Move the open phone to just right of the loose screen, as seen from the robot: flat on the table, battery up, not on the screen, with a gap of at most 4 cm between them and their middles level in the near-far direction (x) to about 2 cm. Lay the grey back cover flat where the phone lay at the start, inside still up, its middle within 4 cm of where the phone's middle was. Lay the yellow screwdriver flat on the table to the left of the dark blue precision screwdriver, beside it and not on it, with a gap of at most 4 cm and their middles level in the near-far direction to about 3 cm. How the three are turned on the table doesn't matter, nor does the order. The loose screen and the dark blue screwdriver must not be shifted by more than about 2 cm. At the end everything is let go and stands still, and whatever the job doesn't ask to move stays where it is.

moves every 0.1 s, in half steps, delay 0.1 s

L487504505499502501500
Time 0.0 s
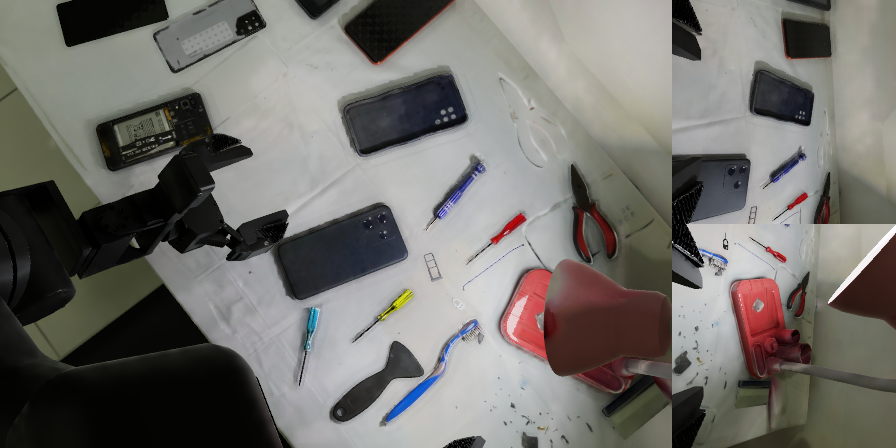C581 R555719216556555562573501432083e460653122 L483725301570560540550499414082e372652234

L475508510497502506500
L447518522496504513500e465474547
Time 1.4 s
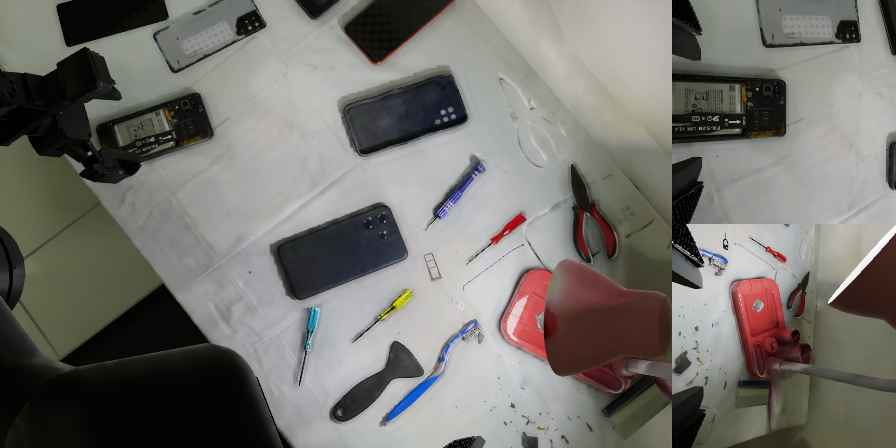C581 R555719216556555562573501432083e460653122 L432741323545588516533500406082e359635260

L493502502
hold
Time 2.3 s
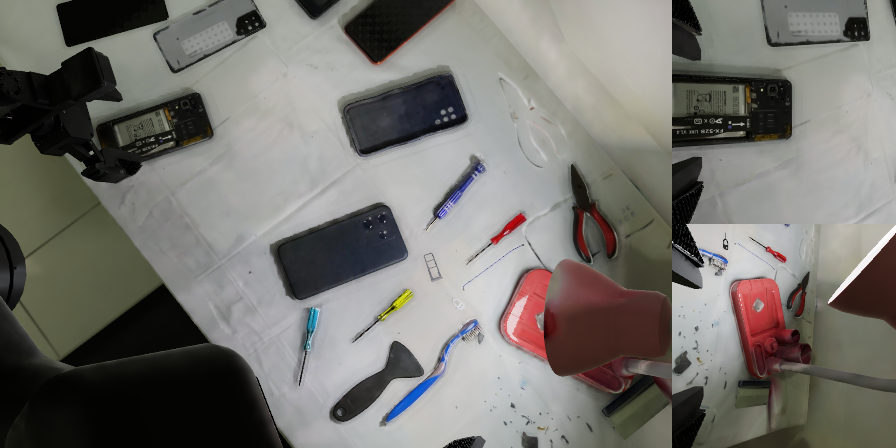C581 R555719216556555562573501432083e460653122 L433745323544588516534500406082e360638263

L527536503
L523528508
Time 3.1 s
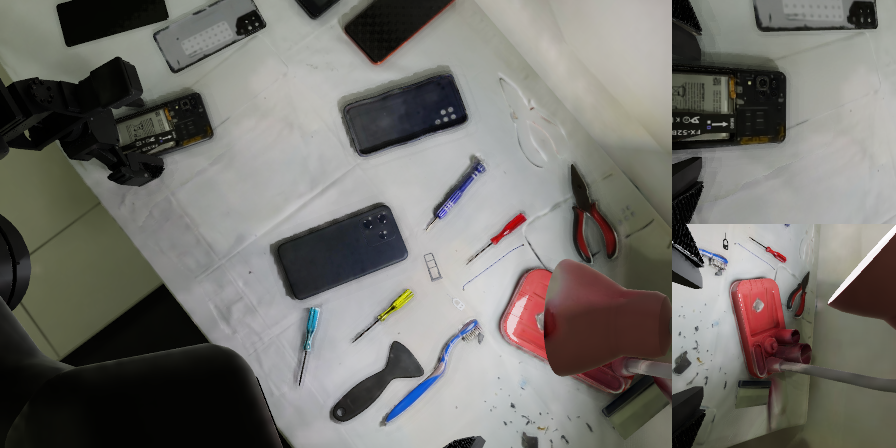C581 R555719216556555562573501432082e460653122 L438752324545588516534500406082e363644266

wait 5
L500500500500498500476
L500500500500498500476
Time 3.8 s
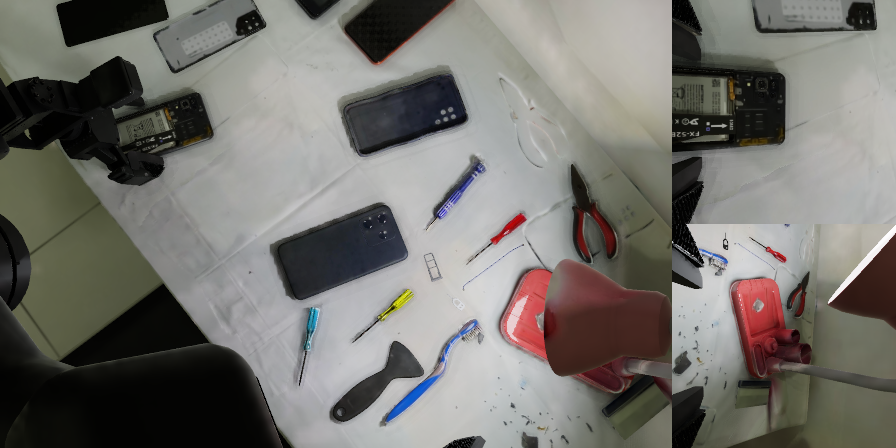C581 R555719216556555562573501432082e460653122 L438752324545588516534500406080e363644266

L501500499500500500479
L501500499500500500486
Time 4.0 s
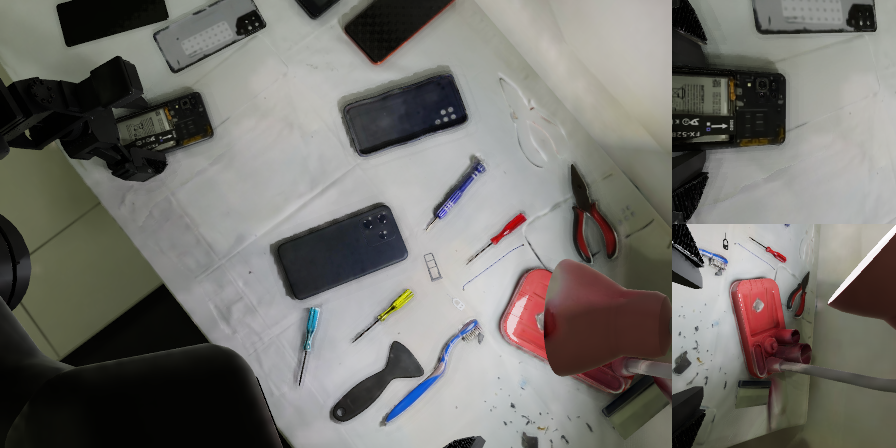C581 R555719216556555562573501432082e460653122 L438752324545588516534500406073e363644265

L500500500500500500486
L500500500500500500486
L500482500
L501466499
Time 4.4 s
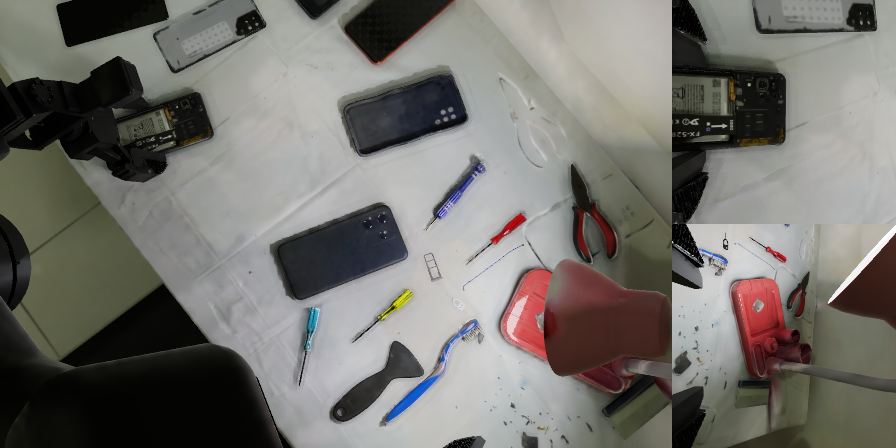C581 R555719216556555562573501432082e460653122 L438751324544588516534500406073e362643265

L524442509500498500490
L547428516
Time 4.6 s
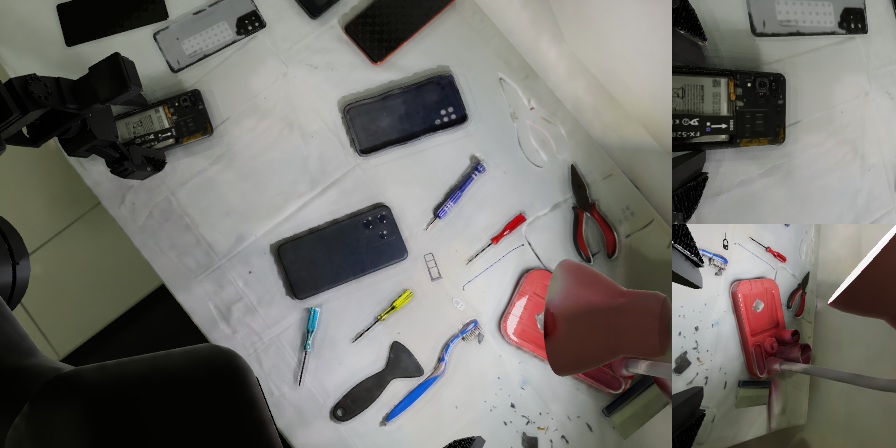C581 R555719216556555562573501432082e460653122 L439746323543589516535499406073e362642266

L596446537501498499490
L625476550503496497490
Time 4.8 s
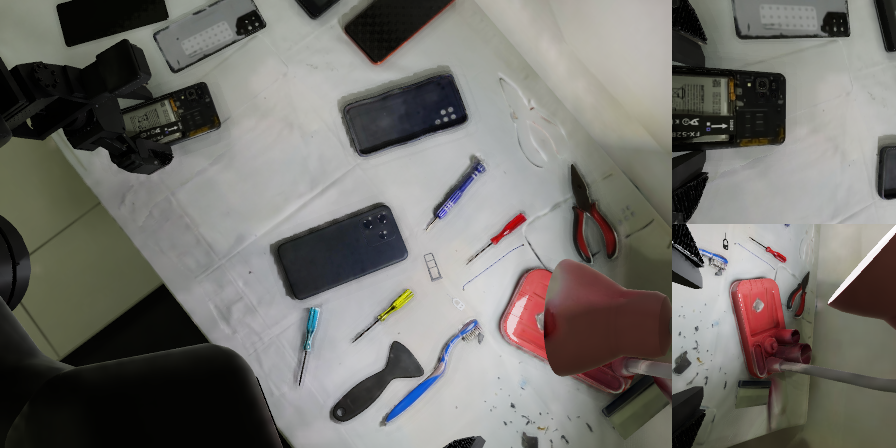C581 R555719216556555562573501432082e460653122 L446741326542589516537500407073e365646270

L638488548
L628490544503498497490
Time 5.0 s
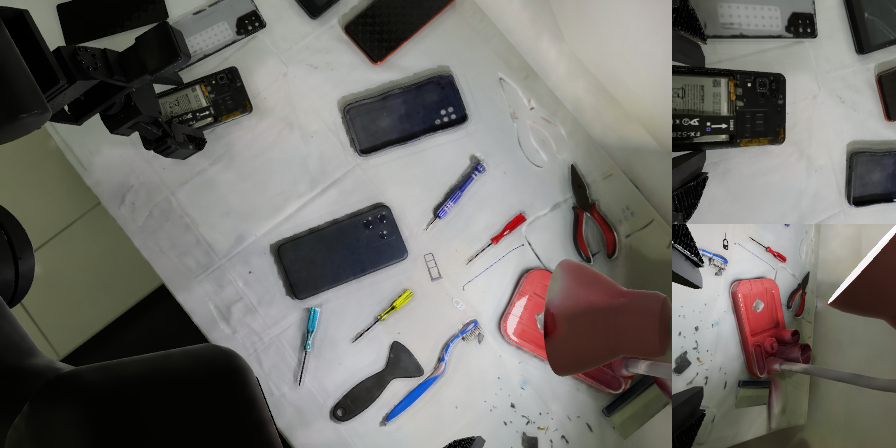C581 R555719216556555562573501432082e460653122 L456740330543589517537500407073e369652275

L613498539
L603502535500498497490
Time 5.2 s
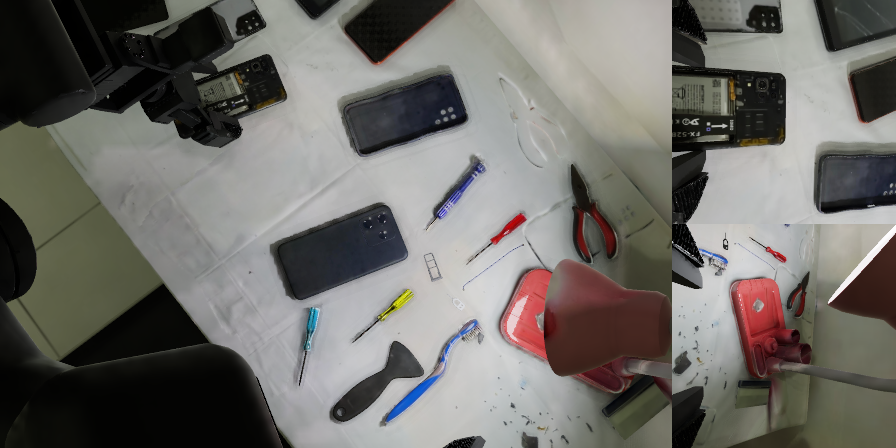C581 R555719216556555562573501432082e460653122 L470740335543588518538500408073e380660283

L573524524
L555540518
